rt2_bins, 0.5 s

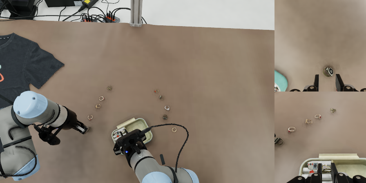R 360 9 65, 62 35 -71, 49 -87 0, 18. L 383 183 45, -1 -29 -96, 52 82 -25, 31. Camera 211 -28 844, 40 -1 -92, 3 -100 3

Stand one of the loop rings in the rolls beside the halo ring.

0 128 130 125 128 128 128 254 128 128 128 128 128 128 165
